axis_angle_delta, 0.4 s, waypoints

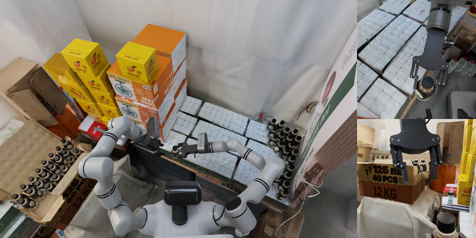R 358 13 191, 12 91 -40, 99 -13 0, 45. L 332 88 277, 5 -46 -88, -99 -11 0, 46. Camera -141 -12 1303, 54 1 -84, -3 -100 -2

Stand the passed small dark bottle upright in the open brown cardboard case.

right position: -1.5 1.5 0.1; rotation: 0.12 0.03 0.99 4.8; gripper: 0.0
left position: 0.3 -1.6 -0.1; rotation: -0.02 0.08 -1.00 3.7; gripper: 4.6
